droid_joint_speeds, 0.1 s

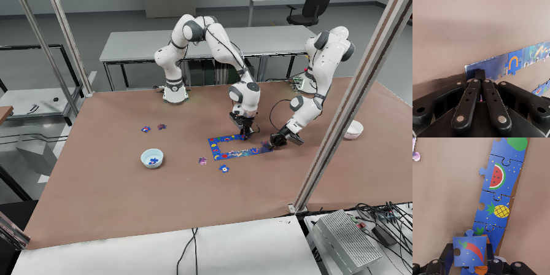R joints 44 36 -4 -108 5 142 107, 475 -124 21, -3 -3 -100, -94 -34 4, 44. L joints -20 56 -22 -87 -29 157 -6, 587 7 16, 1 -57 -82, 1 -82 57, 0. Camera 1492 -486 987, -73 9 -68, 12 99 0

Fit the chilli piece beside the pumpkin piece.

[0.19, 0.07, -0.04, 0.13, 0.06, -0.08, 0.47, 0.96, 0.00, -0.01, 0.00, -0.02, 0.00, 0.01, 0.00, 1.00]
